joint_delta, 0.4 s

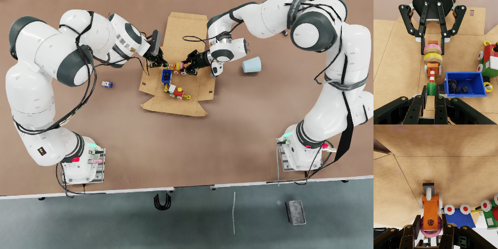R joints 20 39 29 -114 122 160 19, 416 14 52, 13 80 -59, -99 16 0, 41. L joints -59 28 22 -123 -78 139 126, 433 110 63, -10 -56 -82, -98 18 0, 16. Camera -255 16 1139, 31 0 -95, -6 -100 -1

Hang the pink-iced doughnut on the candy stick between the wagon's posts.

R500500500500500500500501 L482509491513489522474484
